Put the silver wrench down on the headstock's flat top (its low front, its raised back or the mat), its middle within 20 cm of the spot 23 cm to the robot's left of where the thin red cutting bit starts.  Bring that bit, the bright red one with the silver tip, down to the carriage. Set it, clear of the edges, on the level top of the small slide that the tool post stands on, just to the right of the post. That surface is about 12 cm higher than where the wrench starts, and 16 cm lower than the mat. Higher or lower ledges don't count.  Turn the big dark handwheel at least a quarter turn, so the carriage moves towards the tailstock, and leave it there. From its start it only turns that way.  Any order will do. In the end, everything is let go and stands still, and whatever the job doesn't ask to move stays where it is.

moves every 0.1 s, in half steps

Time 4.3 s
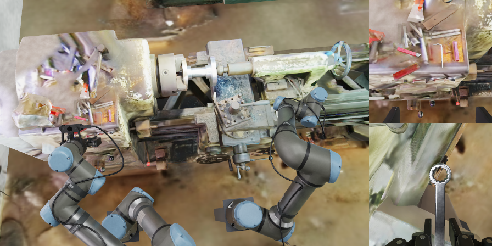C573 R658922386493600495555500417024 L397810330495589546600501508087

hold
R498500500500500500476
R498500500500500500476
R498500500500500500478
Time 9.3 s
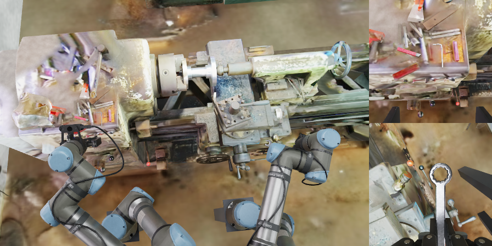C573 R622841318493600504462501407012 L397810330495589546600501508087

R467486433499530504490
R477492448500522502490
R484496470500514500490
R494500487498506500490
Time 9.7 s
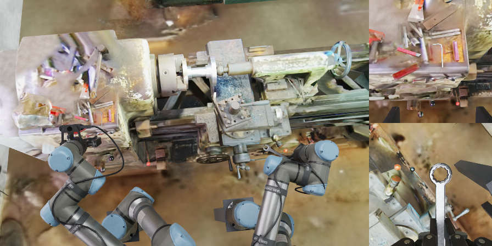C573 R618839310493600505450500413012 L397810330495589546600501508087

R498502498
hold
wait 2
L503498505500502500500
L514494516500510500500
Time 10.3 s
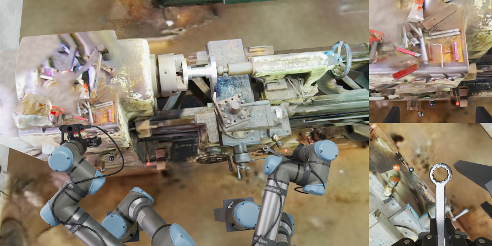C573 R618840310492600504450500413012 L398810330496589546600501507087

L530488534500520500500
L547482555500532500500
L567480572502540498500
L589478587502550498500
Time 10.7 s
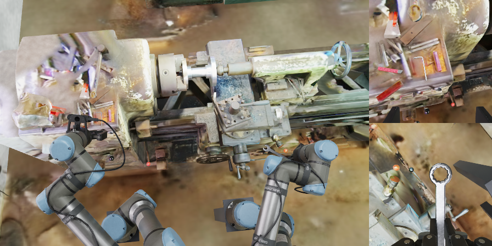C573 R618840310493600504450500413012 L407807340506588546599501487087

L614478596502556498500
L641480604500564498500
L669486604502570498500
L698492602503576496500
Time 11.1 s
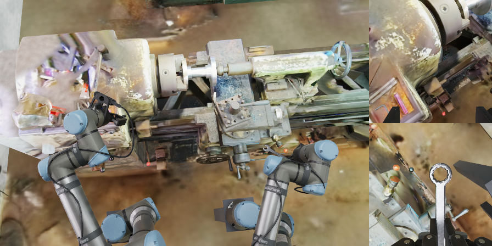C573 R618840310493600504450500413012 L434804358525588541586500449087

L726500590503578496500
L754508575503580496500
L778520550503582496500
L797528525503582496500
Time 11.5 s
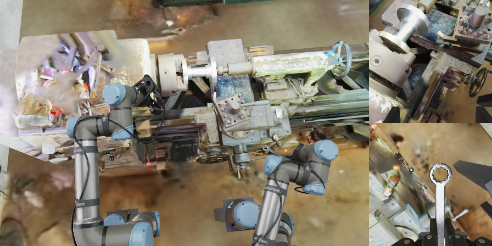C573 R618840310493600504450500413012 L480806371544587524550499413087

L808540492501580494500
L700528485501550496500
L699534463501550496500
L720540439503554496500
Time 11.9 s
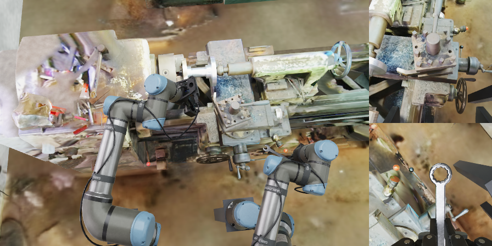C573 R618840310493600504450500413012 L522812367552585506515499401087

L700536443503550496500
L683542428501544496500
L690546407501548496500
L750564359499562494500
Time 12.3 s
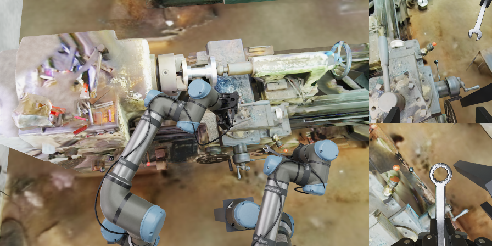C573 R618840310493600504450500413012 L561821351553584489482499402087

L714562356501554494500
L679558361499546496500
L642548378501538496500
L600536407498528498500
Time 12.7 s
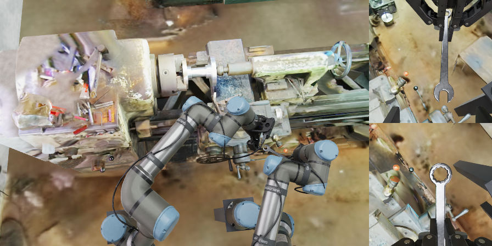C573 R618840310493600504450500413012 L592831327551582474455500411087

L559524441500516498500
L526510475500508500500
L507502493
hold
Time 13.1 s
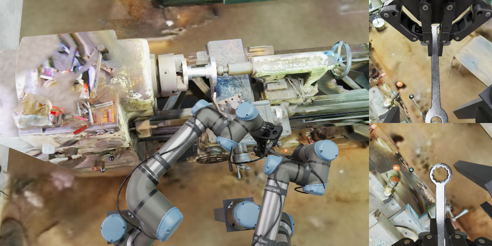C573 R618840310493600504450500413012 L597833322549582471450500413087

hold
hold
L504506499500500500460
L506512497500500500460
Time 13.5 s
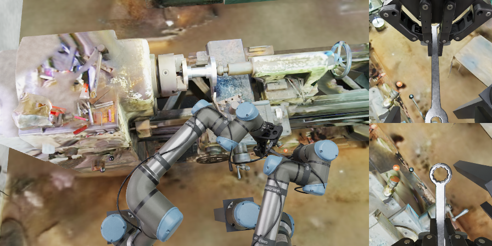C573 R618840310493600504450500413012 L597833322549582471450500413078

L511516495500500500460
L509516495500500500465
L509514495500500500480
L505512495500500500491
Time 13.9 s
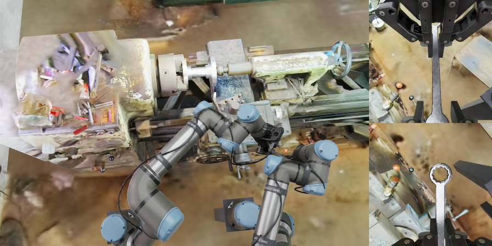C573 R618840310493600504450500413012 L599835321549582471450500413035

L505512495
L505512497
L506510497
L504510499
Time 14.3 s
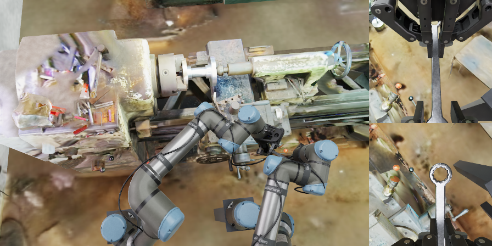C573 R618840310493600504450500413012 L600837320549582471450500413035

L505508497
L502508498
L502506498
L502506498
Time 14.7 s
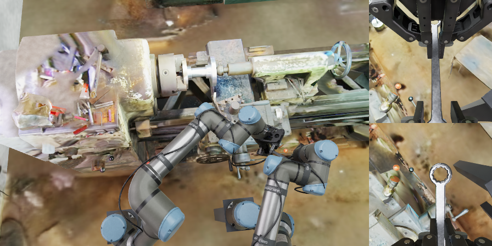C573 R618840310493600504450500413012 L600838320549582471450500413035

L502506498
L502508498
L502508498
L504508499
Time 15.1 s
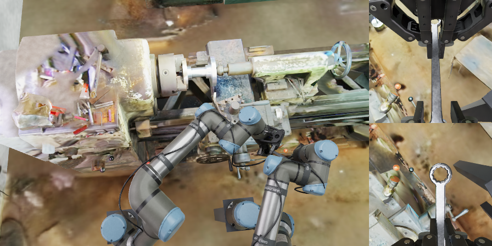C573 R618840310493600504450500413012 L601839320549582471450500413035

L504506499
L502506498
L502506498
L502506498
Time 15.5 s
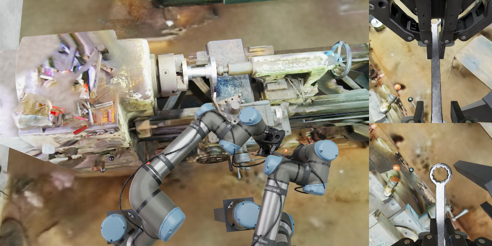C573 R618840310493600504450500413012 L601840319549582471450500413035

L502506498
L502504498
hold
L500502500500502500464
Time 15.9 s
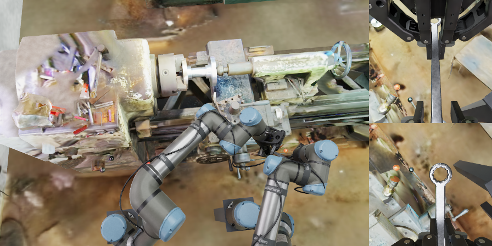C573 R618840310493600504450500413012 L601840319549582471450500414034

L500500500500502500464
L500500500500500500466
L500500502500498500481
L500500502500500500488
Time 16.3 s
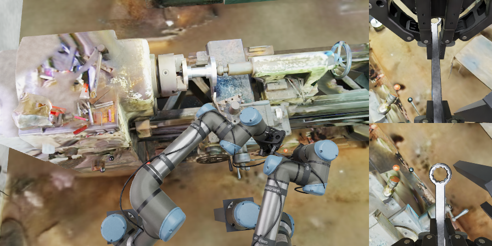C573 R618840310493600504450500413012 L601840319549582471450500414012

L500500500500500500488
L500500500500500500488
hold
hold
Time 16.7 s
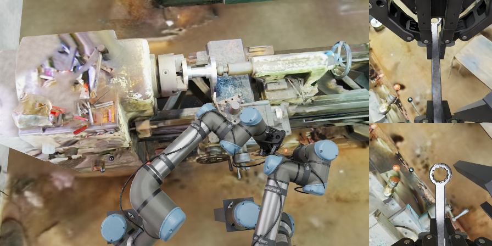C573 R618840310493600504450500413012 L601840319549582471450500414012

hold
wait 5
R500500500500500500540
R500500500500500500540
R500500500500500500540
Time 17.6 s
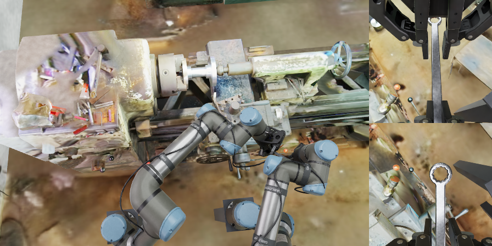C573 R618840310492600504450500413030 L601840319549582471450500414012

R500500500500500500540
R500494500500500500540
R500488500500500500539
R500490498500500500527
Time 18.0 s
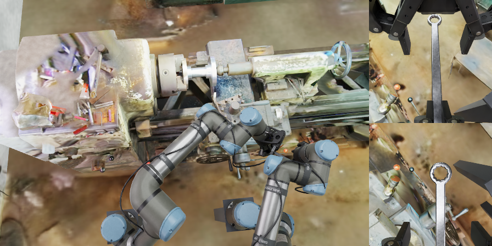C573 R618838310493600504450500413080 L601840319549582471450500414012

R500496498500500500514
hold
hold
hold
R510498501
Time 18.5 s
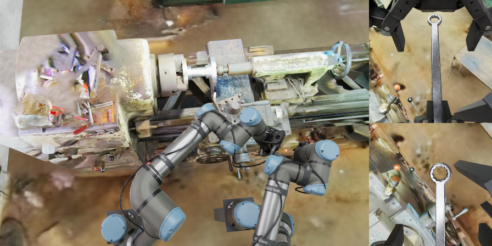C573 R618838310493600504450500413088 L601840319549582471450500414012

R542486506500498498500
R587470510499496496500
R634458508499494492500
R668458497497494492500
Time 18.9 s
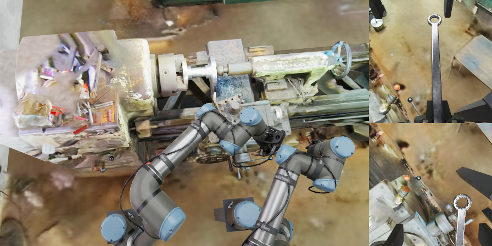C573 R635833311495600504452501412088 L601840319549582471450500414012

R689462478497492492500
R695470460495492493500
R681480444495492495500
R647490444494494497500
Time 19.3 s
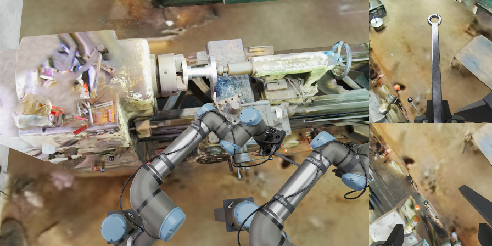C573 R668828304499600501457500410088 L601840319549582471450500414012

R595496457
R543498480
R511500495
hold
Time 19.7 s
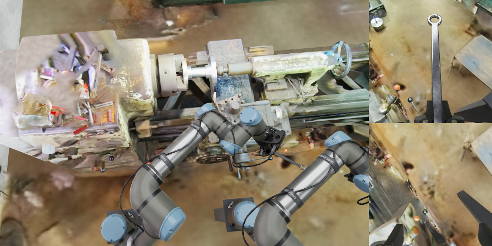C573 R677827300500600500458500409088 L601840319549582471450500414012

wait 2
L493498507500498500490
L478492525499490504490
L454484554499476508490
L426476581496462514490
L401468605496452518490
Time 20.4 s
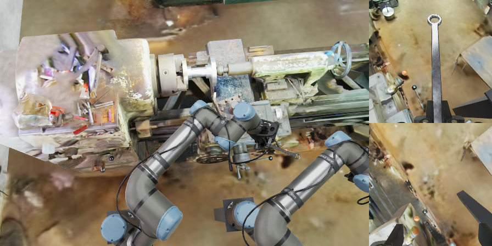C573 R677827300500600500458500409088 L592837330549584478464496407012

L374462620495442522490
L351456631495432524490
L326446634497422522490
L306444633495414522490
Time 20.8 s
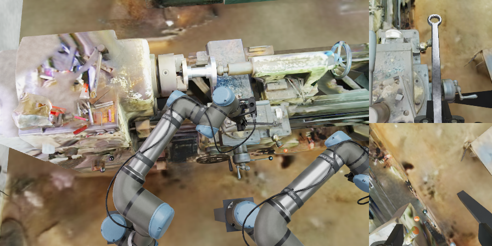C573 R677827300500600500458500409088 L565828353542590496508491401012

L287440624497410522490
L273436612495406522490
L265436595497406520490
L261436576500404518490
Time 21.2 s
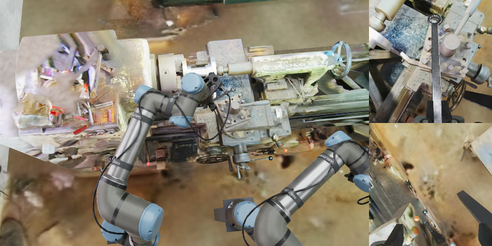C573 R677827300500600500458500409088 L524816373527595515563494423012

L262436556502404516490
L269438537502408514490
L281440520503412510490
L299446507505420511490
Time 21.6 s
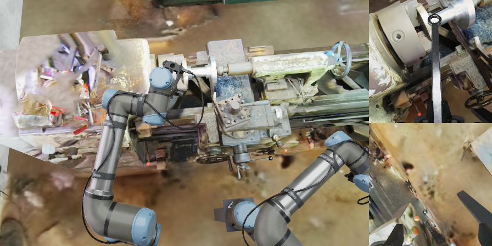C573 R677827300500600500458500409088 L483804379507596526595502469012

L321450494507428509490
L346458487507438509490
L377466483505448507490
L409476485503462505490
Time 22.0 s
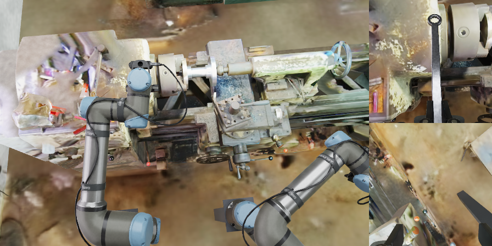C573 R677827300500600500458500409088 L456796377491595530599507507012

L445486488502476502490
L476494495502490500490
L494502499
hold
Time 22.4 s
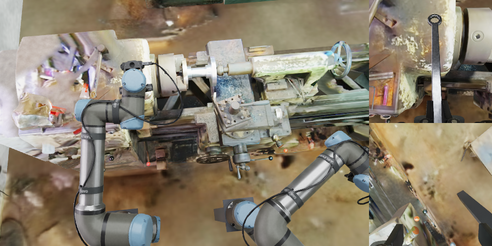C573 R677827300500600500458500409088 L451795376488595530599507515012

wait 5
L493502505500496502490
L473506521500486502490
L441512544500472502490
L408518566500456502490
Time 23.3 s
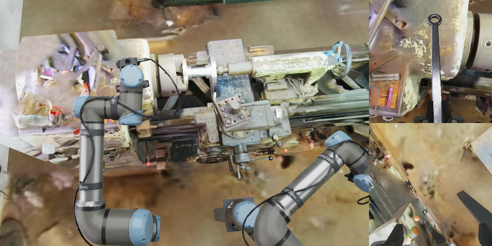C573 R677827300500600500458500409088 L445796381484595529596508525012

L378524582501442504490
L350532590503430506490
L326540593505424507490
L306546590507418509490
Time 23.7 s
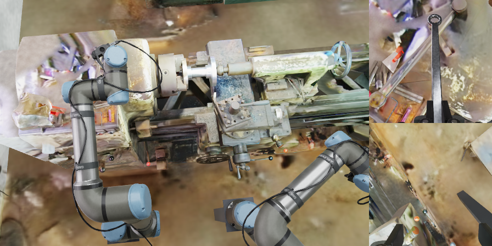C573 R677827300500600500458500409088 L417802397470593521576510564012

L289552582509414511490
L276558570510412514490
L272562555510414514490
L274562540512416516490
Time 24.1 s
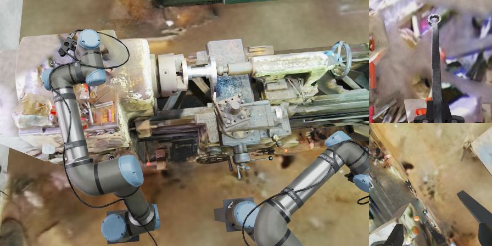C573 R677827300500600500458500409088 L377812409455589506531510595012

L285562525512422516490
L301562511512428518490
L324556500510440516490
L356548492508450513490
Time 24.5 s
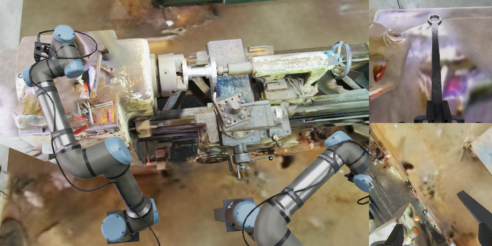C573 R677827300500600500458500409088 L342823411447584490488503599012

L392538491507464511490
L434524495503476506490
L470512498501490504490
L492502499
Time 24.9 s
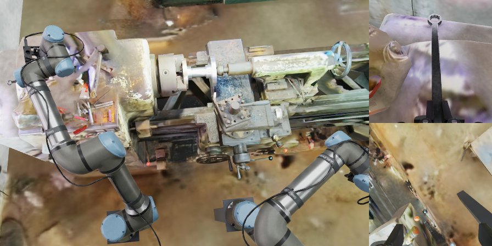C573 R677827300500600500458500409088 L331827410445582485474500597012

hold
L500496500
L500496500
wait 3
L502510500
L502522500
L502532500
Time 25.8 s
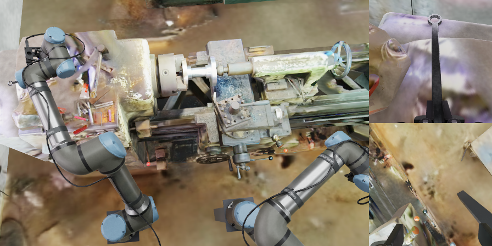C573 R677827300500600500458500409088 L331830410445582485474500597012

L500534500
L500524500
L500522500
L500520500
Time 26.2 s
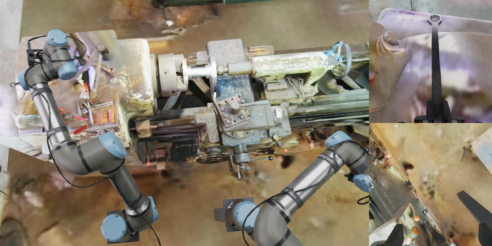C573 R677827300500600500458500409088 L331834410445582485474500597012

L500518500
L500508500
L500500500500500500516
L500500500500500500516
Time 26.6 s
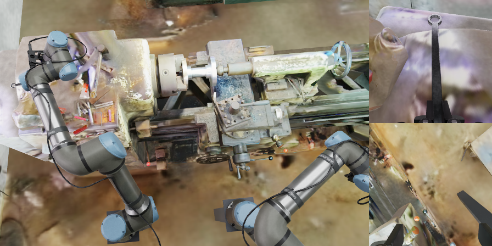C573 R677827300500600500458500409088 L331836410445582485474500597016

L500500500500500500516
L500500500500500500507
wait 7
L502490498
L503478496
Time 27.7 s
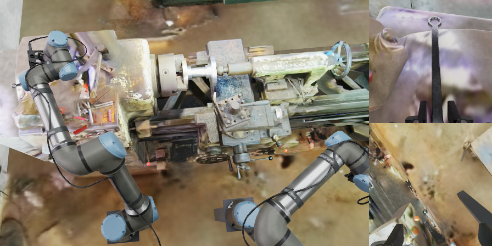C573 R677827300500600500458500409088 L331835410445582485474500597027

L503468494
L503466496
L505468493
L505468491
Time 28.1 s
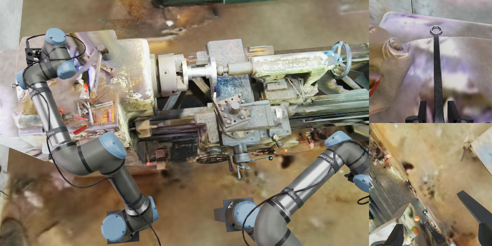C573 R677827300500600500458500409088 L331829409445582485474500597027

L508472489
L505474493
L505486495
L502496498
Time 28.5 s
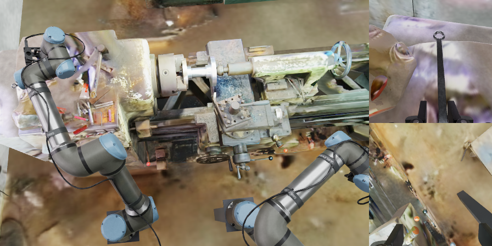C573 R677827300500600500458500409088 L332825408445582485474500597027

hold
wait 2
L514502490499504494500
L547504464495516479500
L593506428491532460500
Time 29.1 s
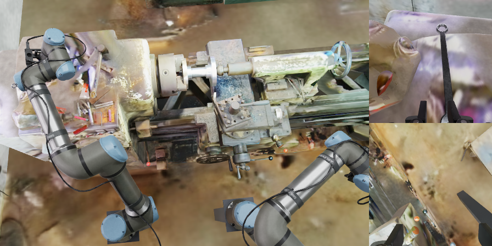C573 R677827300500600500458500409088 L337826404450586487480504598027

L633508399493546449500
L651508388495550445500
L643508399501546452500
L601508429500532468500
